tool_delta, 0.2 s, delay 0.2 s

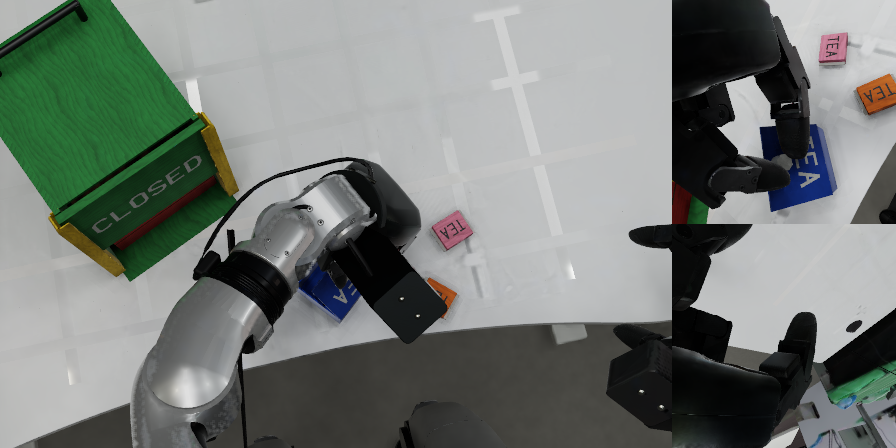R 257 770 134, -58 74 35, 13 -34 93, 70, tips -12 46 131, -11 127 129, -47 46 61. L 9 867 161, -42 81 -41, -77 -55 -31, 11, tips 3 -76 125, 4 -93 131, -43 -44 60. Camera 951, 0 97 24, 100 0 0

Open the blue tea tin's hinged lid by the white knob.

R500500500500500500505t500501500i500499500m500500500 L520504503482438507489i500500500m500500500
